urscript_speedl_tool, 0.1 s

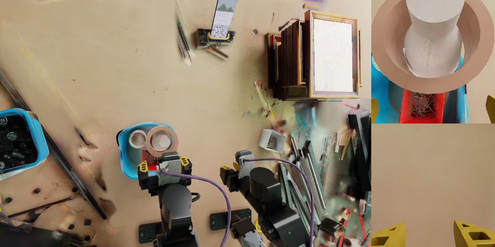R 296 567 -154, -9 92 37, 99 4 13, 38. L 54 517 -115, -7 78 63, 100 2 9, 92. Camera 723, 23 97 0, 97 -23 0

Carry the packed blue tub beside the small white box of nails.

speedl(in_tool([0.020, -0.075, 0.006, 0.05, -0.05, 0.11]), a=5) # right
rq_move(152) # right
speedl(in_tool([-0.011, -0.064, -0.006, -0.02, -0.21, 0.01]), a=5) # left
rq_move(45) # left
